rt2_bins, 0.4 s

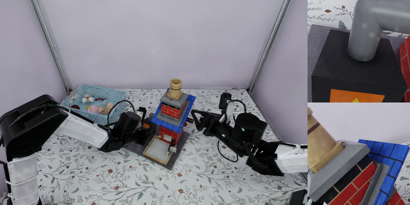R 288 -139 232, 84 53 -7, 43 -74 -52, 61. L 353 66 61, 69 -44 -58, -42 -89 17, 0. Camera -184 17 678, 77 1 -64, 1 -100 -1

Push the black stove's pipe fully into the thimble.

0 128 128 128 128 128 128 87 132 125 124 128 128 128 255
